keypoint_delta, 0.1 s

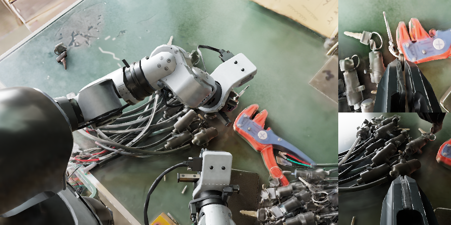R 69 693 256, -3 38 92, 100 9 0, 0. L 125 678 354, 52 82 23, 54 -10 -84, 4. Camera 758, 0 90 45, 100 0 0

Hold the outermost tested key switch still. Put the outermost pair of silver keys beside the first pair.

R501499500500495502500495502 L500500500497501504502500496
